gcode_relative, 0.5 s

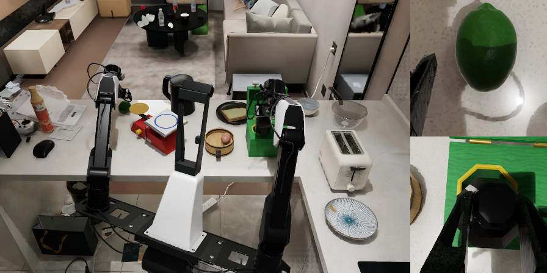R 500 -160 217, 67 29 -68, 40 -92 0, 30. L 523 590 92, 56 17 -81, 29 -96 0, 84. Camera -623 -373 1003, 71 31 -63, 39 -92 -1

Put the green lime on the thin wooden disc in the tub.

T1 G91 G1 X13.0 Y5.8 Z0.3 A0.0 B0.0 C0.1 S0.0
T2 G91 G1 X-1.3 Y2.3 Z-18.6 A0.0 B0.0 C0.5 S84.8
